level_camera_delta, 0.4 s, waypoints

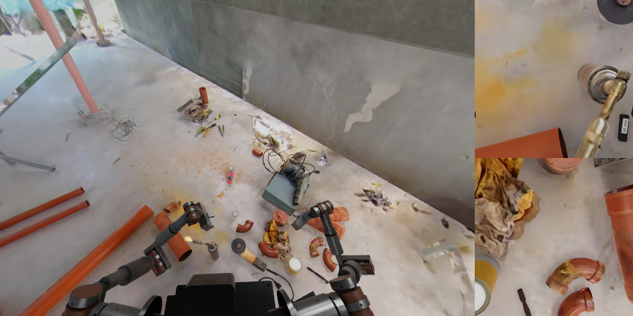R 384 1135 522, 0 96 27, 76 -18 63, 72. L -173 1110 511, 23 96 17, 44 5 -90, 72. Camera 1486, 0 73 69, 100 0 0

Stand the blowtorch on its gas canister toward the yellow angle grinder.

R500500500500500500500 L526554431492549520500
